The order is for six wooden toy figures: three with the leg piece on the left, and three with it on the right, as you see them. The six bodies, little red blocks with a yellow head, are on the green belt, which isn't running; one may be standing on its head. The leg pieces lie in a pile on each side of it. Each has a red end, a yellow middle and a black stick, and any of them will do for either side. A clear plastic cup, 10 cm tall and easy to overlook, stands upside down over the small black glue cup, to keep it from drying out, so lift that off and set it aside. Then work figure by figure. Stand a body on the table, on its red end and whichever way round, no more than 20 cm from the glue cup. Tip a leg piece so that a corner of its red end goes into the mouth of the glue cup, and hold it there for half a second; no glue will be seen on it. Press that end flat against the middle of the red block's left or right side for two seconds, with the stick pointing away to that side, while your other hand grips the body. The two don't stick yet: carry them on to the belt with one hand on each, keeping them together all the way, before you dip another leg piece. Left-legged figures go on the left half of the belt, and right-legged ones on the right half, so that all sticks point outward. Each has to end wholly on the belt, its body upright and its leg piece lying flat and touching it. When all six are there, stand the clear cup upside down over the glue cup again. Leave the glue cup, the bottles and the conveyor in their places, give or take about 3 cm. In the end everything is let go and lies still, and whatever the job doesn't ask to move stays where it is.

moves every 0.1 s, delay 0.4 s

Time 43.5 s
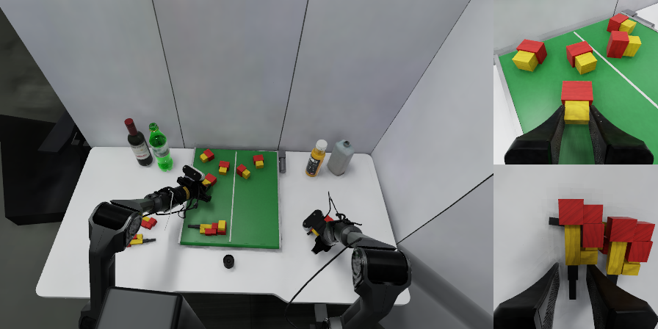C555 R574752345506597523573480565028 L469744397547560565581499442028

R500500500500500500487
R499500500500500500490
R499500500500500500491
R499500500500500501491
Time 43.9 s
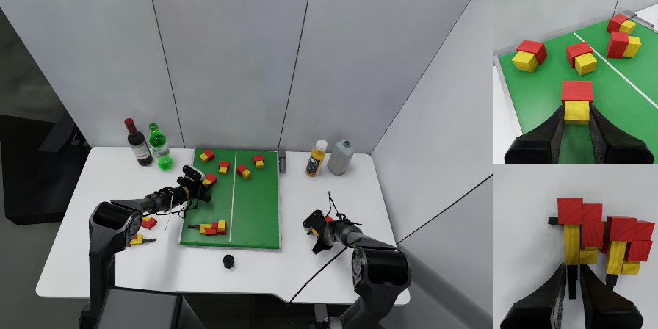C555 R574752345506597523573480565012 L469744397547560565581500442028

hold
hold
hold
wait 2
R501495500 L499495500
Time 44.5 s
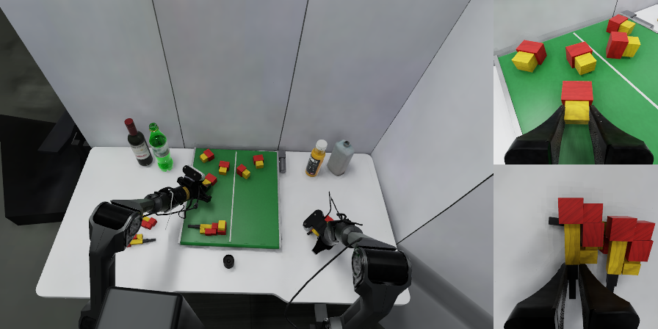C555 R574752345505597523573481565010 L469744397547559565581499442028

R501490500 L500490499
R499478500500499499491 L499477495498498500490
R497467500500498499491 L499465491497495499490
R483462498501488496491 L500458477493486493490
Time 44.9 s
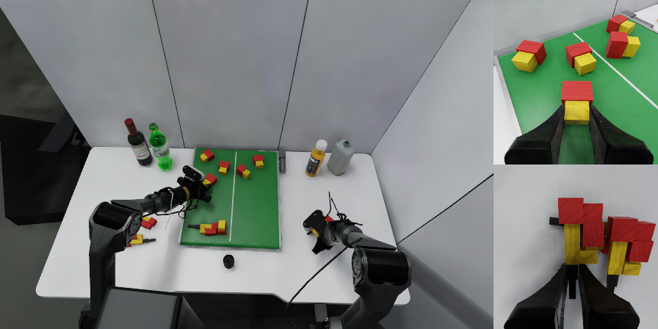C555 R574752345505597523573481565010 L469744397547559565581499442028

R469462497502479494491 L501458462488479488490
R452469493503467490491 L500469444480471483490
R442473491504458487491 L499478433474465478490
R436478490505453485491 L497487428470462476490
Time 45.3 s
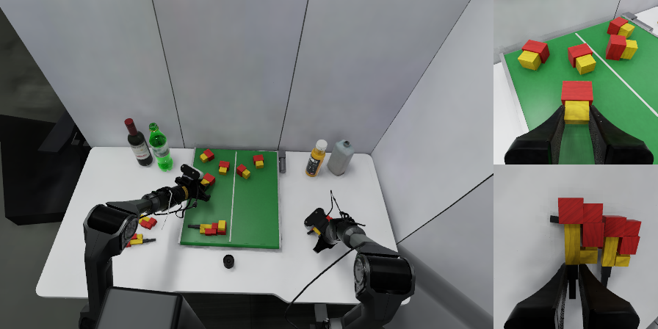C555 R573746344505597523572481567010 L468740394545562564584496445028

R434481487506451484491 L496491427468462475490
R432484487507451483491 L496496429466463475490
R431484488509451482491 L497500430465465475490
R428485489511453482491 L500505432463467475490
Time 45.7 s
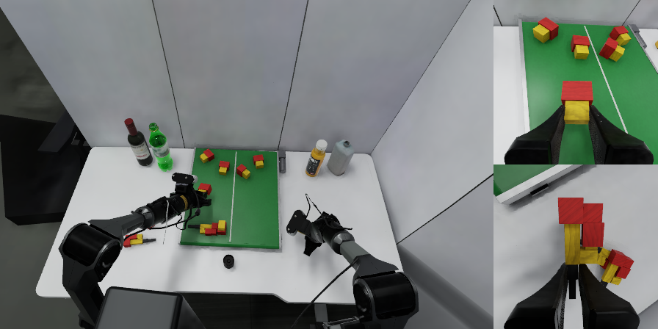C555 R557738342504596527541473587010 L467731376535570562594473477028

R426487490512454482491 L502508434462469475490
R427490490512458483491 L504509438461469475490
R430491490513461484491 L504510441461470475490
R446493493511471488491 L503511446461469476490
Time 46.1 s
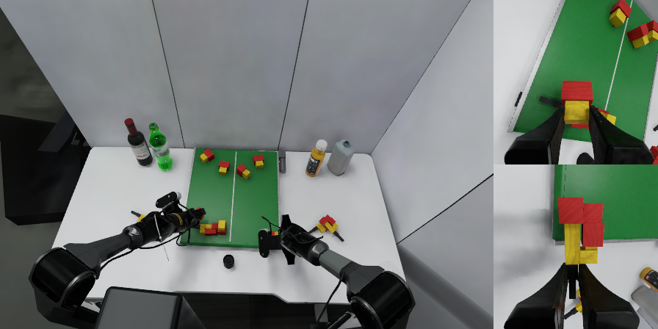C555 R534734337503593536483465592010 L464731353531583546582452532028

R461494495509479491491 L504511449462469476490
R480494499506489495491 L506512455464471478490
R492494502504495497491 L507513460467473479490
R497494504503498498491 L507517473475480485490
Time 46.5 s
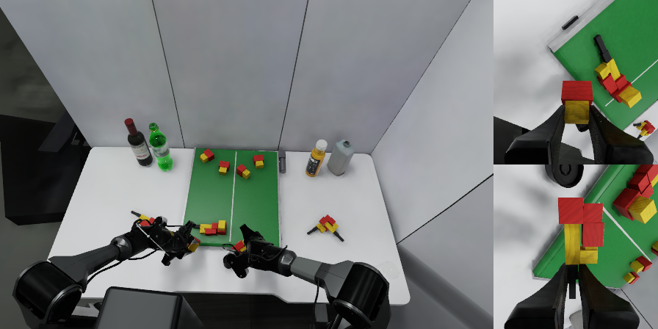C555 R511733334498589546437463568010 L463736332540589519550461577028

R498494504503499498491 L506521483483486489490
R498494503503500499491 L505518493492493494490
R499494503 L504514498497497496490
R499495503 L504506501500499497490
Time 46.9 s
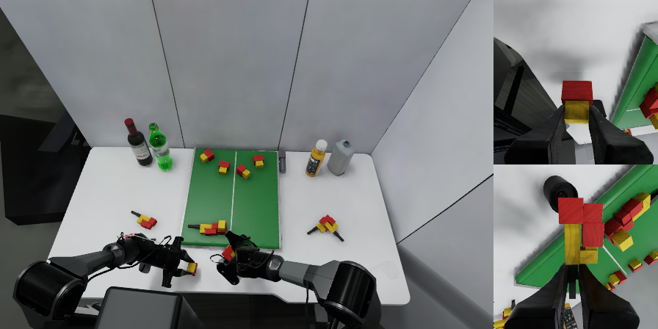C555 R504733333496587550427464558010 L462742317555584501513490599028

R500497502 L502503501
L500503500
L500503500
L500503500
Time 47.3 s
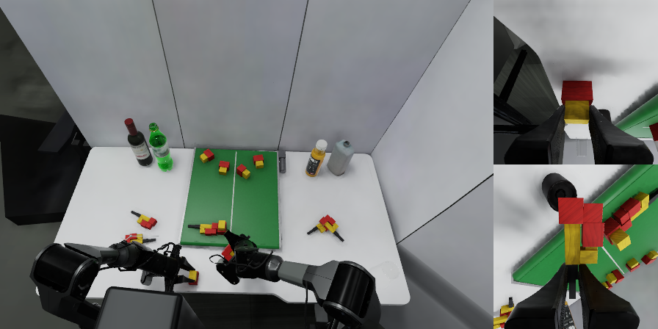C555 R504732333497586551425464556010 L463748314560580498504500600028

L500503500
L500503500
L500503500
R500503500 L500503500
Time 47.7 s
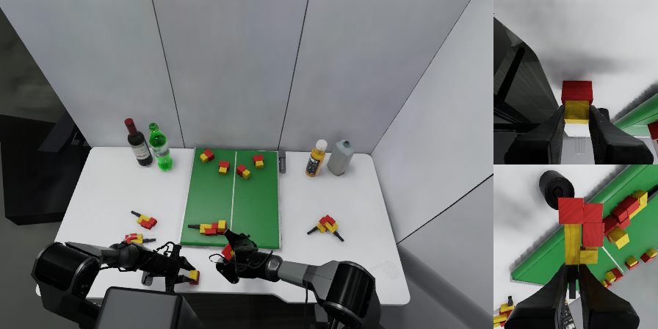C555 R504731334497585552426463556010 L463748314561579499503499600028

R500507500 L500503500
R500514500500500499491 L500503500
R500521499 L500503500
R500522498 L500503500
R499520497 L500503500
R499513497 L500503500
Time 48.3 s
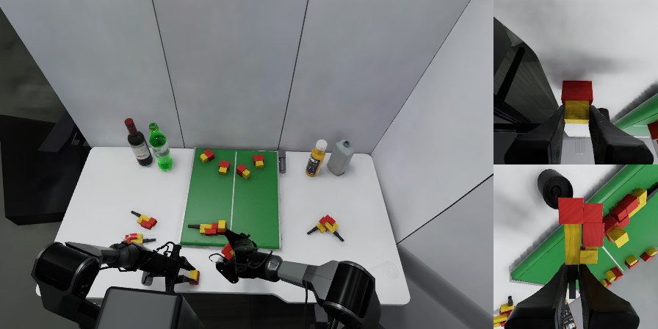C555 R504732334497585553426463556010 L463748314561579499503499600028

R499510497 L500503500
R499507497 L500503500
R499506497 L500503500
R500506497 L500503500
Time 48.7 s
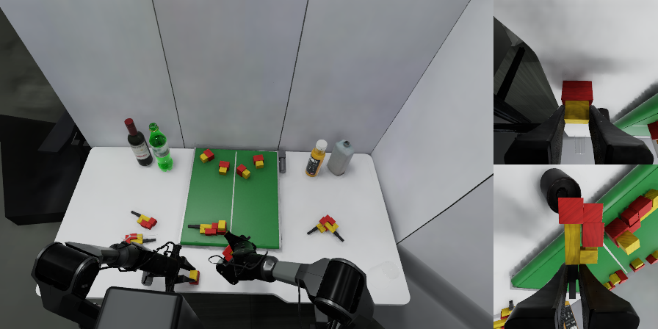C555 R504737334499585553426464557010 L463748314561579499503499600028

R500505497 L500503500
R500504498 L500503500
R500503499 L500503500
L500503500
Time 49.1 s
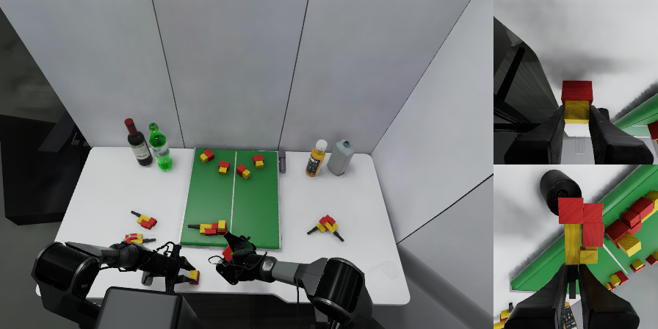C555 R504737334499585553426463557010 L463748314561579499503500600028

L500503500
L500503500
L500503500
L500503500
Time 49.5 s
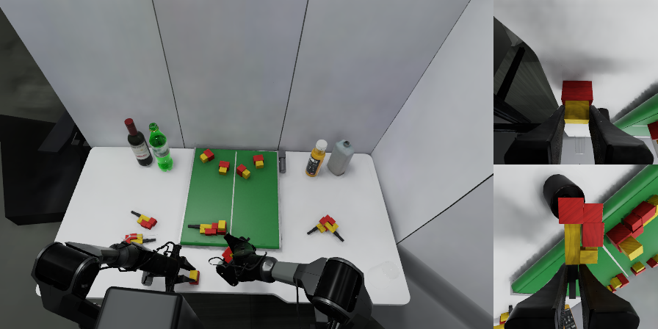C555 R504738334498585552426464556010 L463748314561579499503500600028

L500503500
R500494500 L500503500
R500489500 L500503500
R497482494496506505491 L500503500
R493475488492511511491 L500503500
R487482477484521518491 L500503500
R483492469477528522491 L500503500
R480511462471535521491 L500503500
R477524459467538519491 L500503500
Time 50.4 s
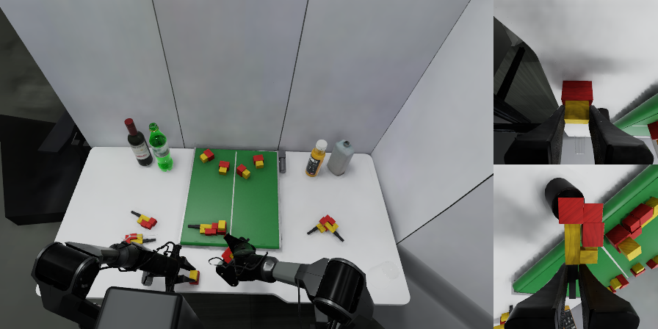C555 R503737332497586550427463558010 L463748314561579499503500600028

R477538460466539513491 L500503500
R477547463467538509491 L500503500
R480540473475530505491 L500503500
R483530482482523503491 L500503500
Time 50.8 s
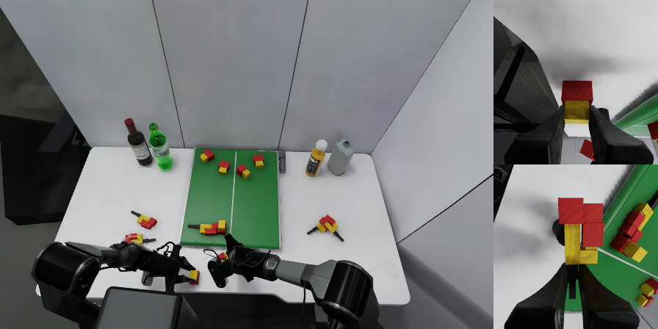C555 R498737322490595530456468584010 L463748314561579499503500600028

R487513492491514503491 L500503500
R490503498496507503491 L500503500
R492497501499504503491 L499503500
R493496502499502503491 L500503500
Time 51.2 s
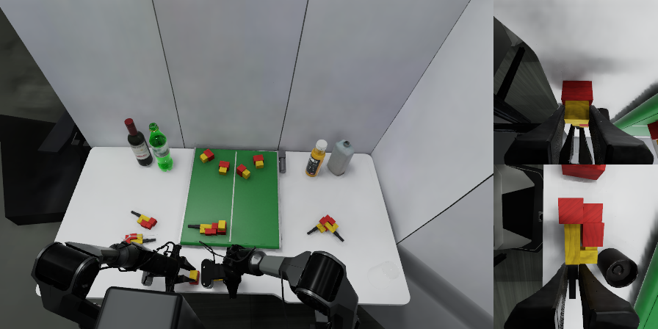C555 R492751310490599502493497600010 L463748314561579499503500600028

R493496503500502502491 L500503500
R493496503 L500503500
R495497502 L500503500
R498499500 L500503500
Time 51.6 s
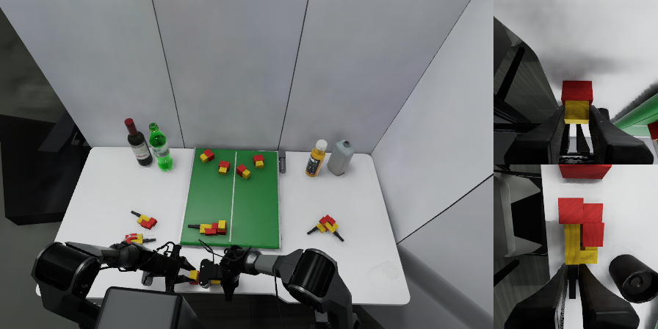C555 R491754309489599498501503600010 L463748314561579499503500600028

L500503500
L499503500
R498501500 L500503500
R496502500499500501491 L500503500
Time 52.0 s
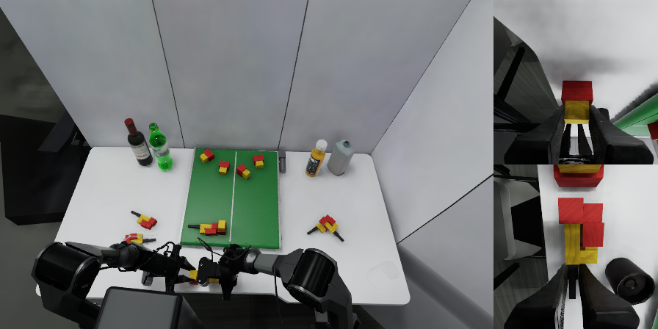C555 R489753310487599498502502600010 L463748314561579499503500600028

R492502500 L500502500
R488503500500500502491 L501502500
R488500501 L501502500
R489499501501499503491 L502501500499501500490
R492498500 L502501500
R494498499 L502501500
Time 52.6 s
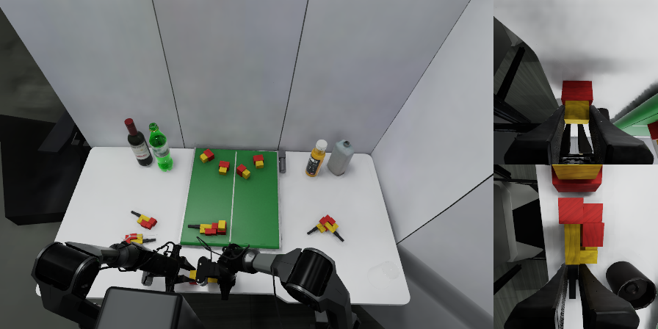C555 R488754310487599497504503600010 L463748314561579499503500600028

R494498500 L502501500
R494498500 L502501500
R494498499 L502501500
R494498499 L502501500
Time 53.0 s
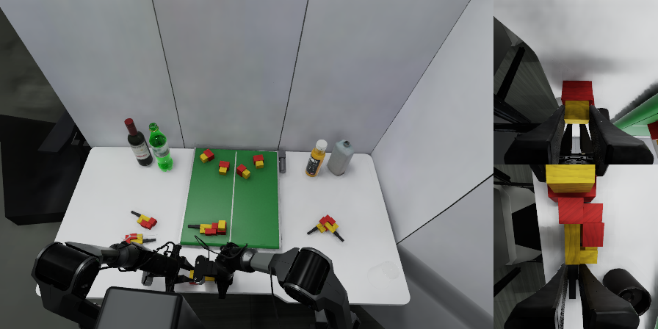C555 R486754311485599498504503600010 L463748314561579499503500600028

R494498500 L502501500
R494498500 L502501500
R495498500 L502501500
R495498500 L502501500
R495498499 L502501500
R495498500 L502501500
R495499500 L502501500
R495498500 L502501500
R495499500 L502501500
R495498499 L502501500
R495498500 L502501500
R495499500 L502501500
R495499499 L502501500
R495498500 L502501500
R495498500 L502501500
R495499499 L502501500
R495498500 L502501500
R495498500 L502501500
R495498499 L502501500
R495498500 L502501500
R495499500 L502501500
R495498500 L502501500
R495498500 L502501500
R495499499 L502501500
R495495499 L502498500
R496492499 L502494500
R496485499 L503485500
R498477499 L504476501
R501468500 L506466502
R503462500500500500491 L506460501501501497490
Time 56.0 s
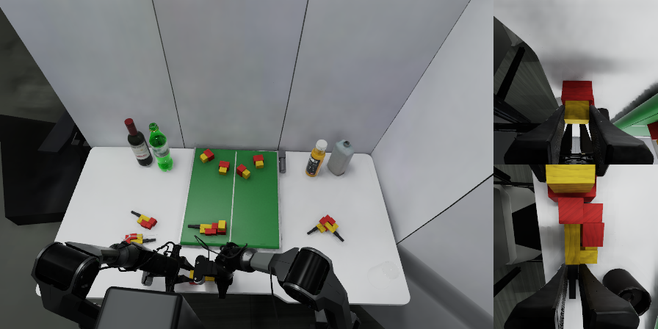C555 R486754311486599497504503600010 L463748314561579499502500600028

R504460500 L507457500500502497490
R505459501 L507456501500502497490
R507462505 L509458505
R510465509 L511460508
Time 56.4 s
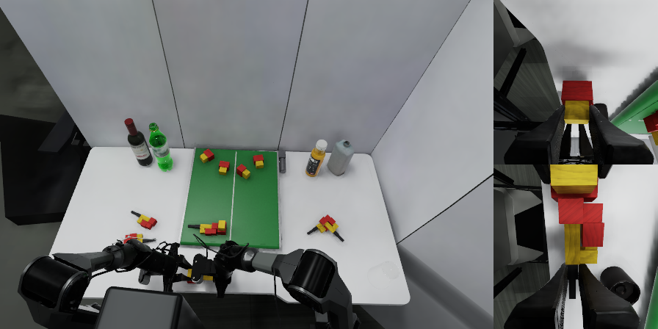C555 R485748310484599497503503600010 L462742314559581499502500600028

R516472515 L517467515500500499490
R520478520 L522473519
R525486525 L526480524
R527492526501499499491 L529486526
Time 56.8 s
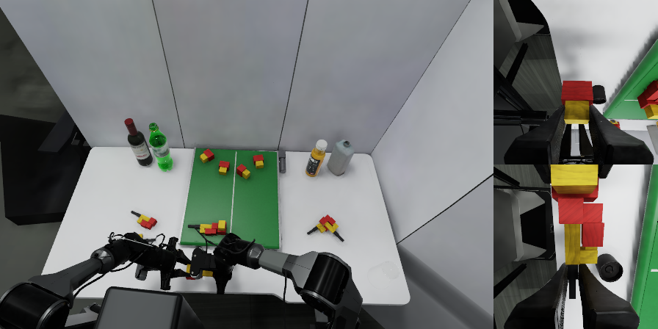C555 R486737311485599496503504600010 L463731315560580498503500600028

R529496527 L531490527
R530498527 L532492528
R530499527 L532492527
R530499526 L532492527501501498490
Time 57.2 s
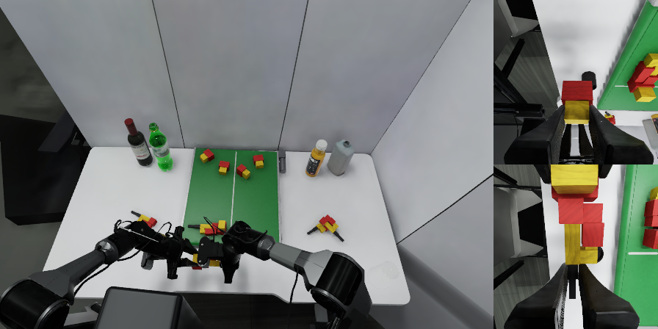C555 R491731317484599497503503600010 L469725321559581499502500600028

R530499525500501499491 L532492526
R530499525 L533492526
R531499525 L533492526
R530498525 L533491527
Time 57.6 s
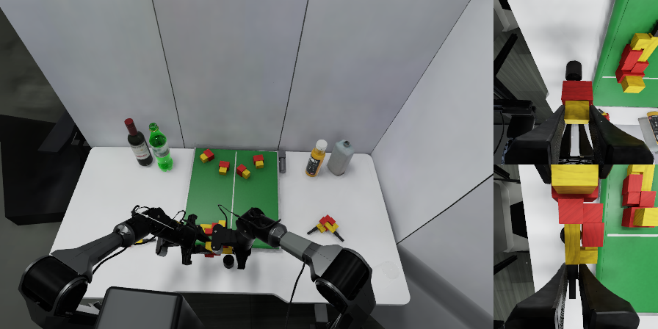C555 R500730327484599498502503600010 L477724330559581499501500600028

R530499525 L533492526
R529501523 L532493524
R526505521 L530498522
R525509519 L528501520500502498490
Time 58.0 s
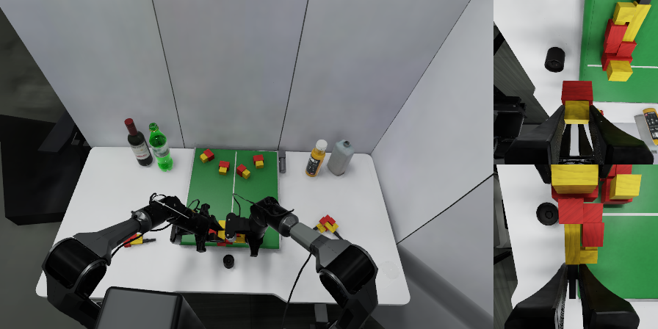C555 R509730336484599499503502600010 L486724340560580500501499600028

R520517514 L524509515
R516524510498500498491 L521516511
R511529506 L516521507
R509532503 L513523505
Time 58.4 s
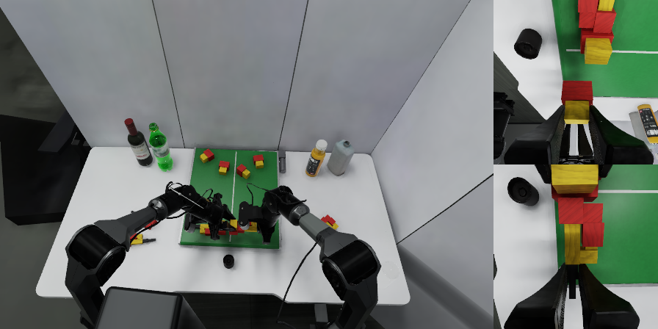C555 R518730345484599500503501600010 L495725349560580500501499600028

R507529500 L511519502
R505526497 L510516499
R504519496 L509508498
R504513495 L508502498
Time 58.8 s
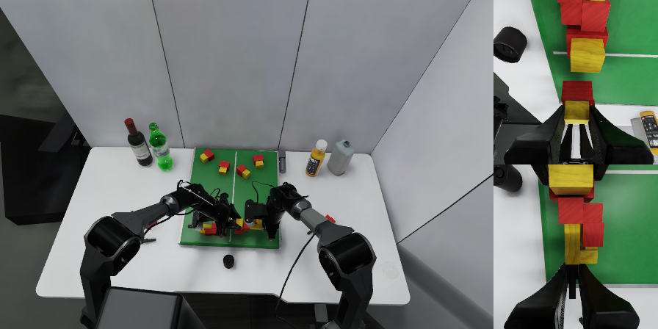C555 R522737349485599498503502600010 L499733352559580498502501600028

R504508494 L508497498
R504505494 L508495498
R504505494 L508494498
R504504494 L508494498
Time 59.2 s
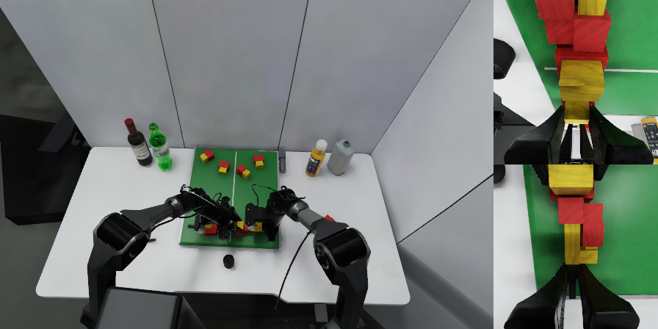C555 R522744350485599499502501600010 L500739353559580499502500600028

R504504494 L508494498
R504504494 L508494498
R504503495 L507494498
R502502496 L506494499
L504495500
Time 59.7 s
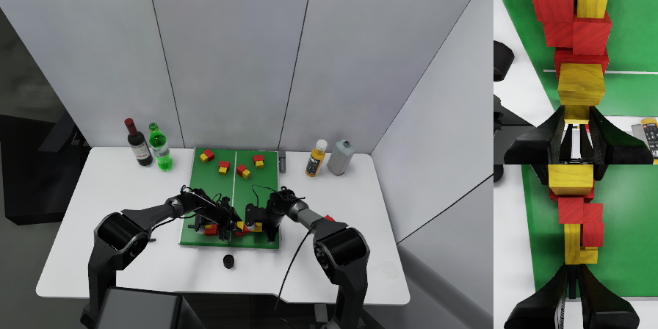C555 R522745350485599499503501600010 L500740353560580500502499600028

L503495501
L503495501
L503495501
L503496501
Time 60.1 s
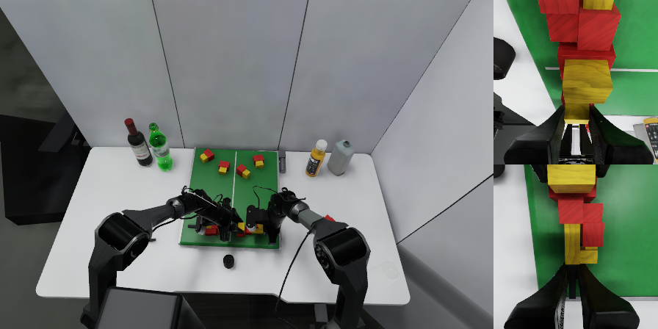C555 R523746348485599498503503600010 L501740352560580499502500600028

L502497501
L502497500
L501497500
L501498500
R499502499500499502491 L499500501
R498505499499499503491 L496501501
R498506500500499504491 L494503502500500501490
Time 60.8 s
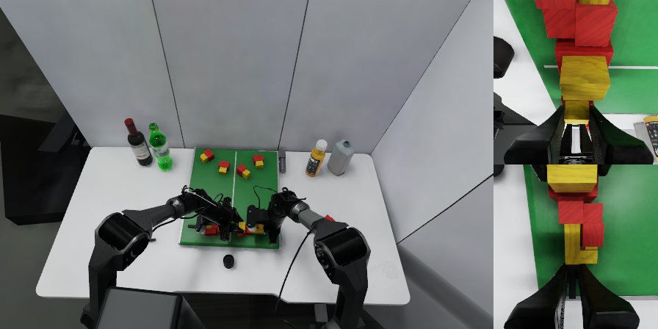C555 R524746348486599498503503600010 L501739352560580499503499600028

R498506501500500504491 L491505502
R498505500 L492505502
R498504500 L492505502
R498503500 L493504501
R499503499 L493504501
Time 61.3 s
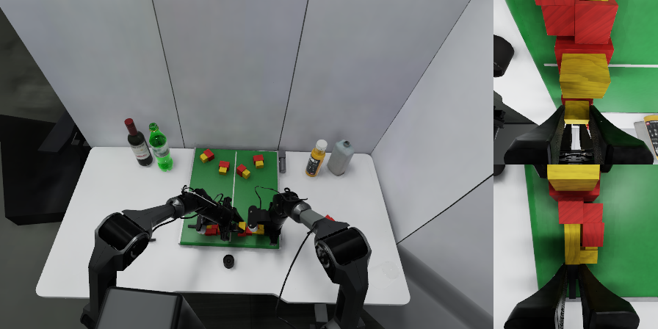C555 R524747348483599497503503600010 L501739352561579499503499600028

R499503499 L493504501
R499502500 L493504501
R498502500 L494504501500499501523
R497502499 L495504500500499501523
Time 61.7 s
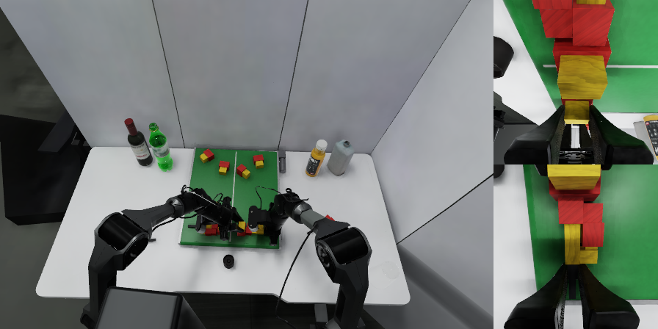C555 R524747348481598498504503600010 L501739353561579499503499600028

R497501499 L495504500500499501519
L494506500
R502501501 L495506500
R503501501 L496504501
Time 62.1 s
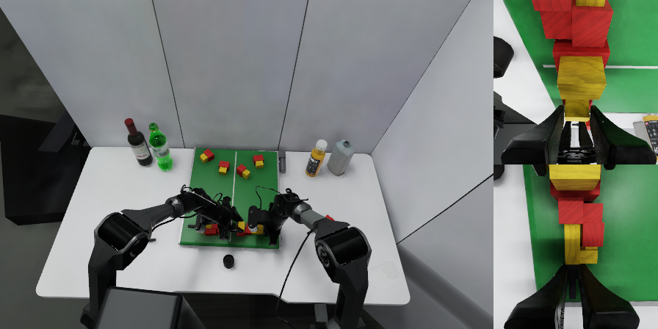C555 R523747348481598498504503600010 L501739353561579499503499600039

R503501501500500498523 L497503501
R503501501499500499523 L498502501
R502501501500499499517 L499502500
R502500501
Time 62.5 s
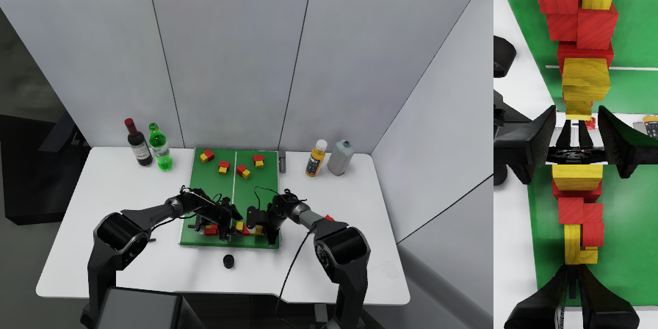C555 R522747348480598498503503600010 L500739352561579498502500600050

R503500501
R503500501
R502500500
hold
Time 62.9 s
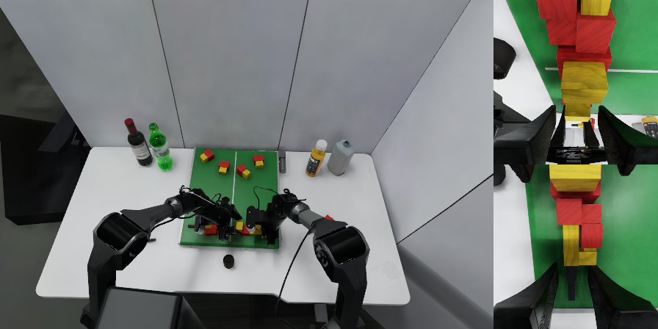C555 R522748348480598498503503600032 L500739353561579499502500600050

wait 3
R501497499 L499498500
R501495499 L498496500
R502485499 L494486500
R502475499 L491476501
R501465505504504499500 L484469499503504501500
R500460512509507497500 L478467497505509503500
